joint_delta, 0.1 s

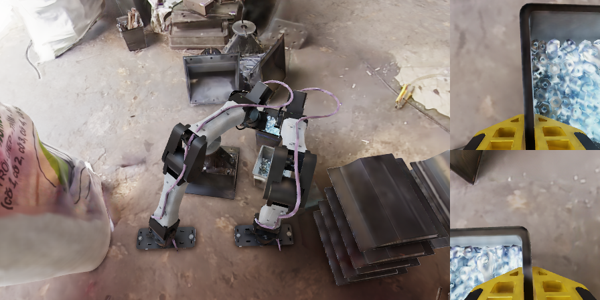R joints -17 90 62 -23 1 7, 395 -291 134, 60 -19 -78, -39 -92 -7, 4. L joints -42 121 105 -45 -2 -19, 396 -173 129, 39 -29 -87, -40 -91 13, 4. Camera -193 -42 921, 51 0 -86, -2 -100 -1

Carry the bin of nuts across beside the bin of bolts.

R501540484516474492496 L502519473509472483496
